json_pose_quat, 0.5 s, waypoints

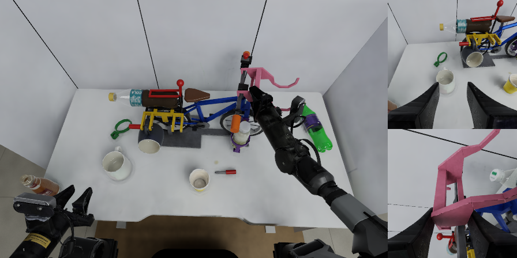R 410 -168 326, 95 30 -12, -4 -24 -97, 46. L 128 292 292, 86 -11 -49, -12 -99 1, 40. Camera 1 -6 850, 49 2 -87, 3 -100 -1
{"right": {"position": [0.410, -0.168, 0.326], "rotation": [0.489, -0.647, 0.372, -0.451], "gripper": 0.046}, "left": {"position": [0.128, 0.292, 0.292], "rotation": [0.035, 0.862, -0.048, 0.504], "gripper": 0.040}}

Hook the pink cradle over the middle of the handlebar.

{"right": {"position": [0.411, -0.162, 0.318], "rotation": [0.490, -0.645, 0.377, -0.448], "gripper": 0.032}, "left": {"position": [0.127, 0.292, 0.292], "rotation": [0.035, 0.861, -0.048, 0.504]}}
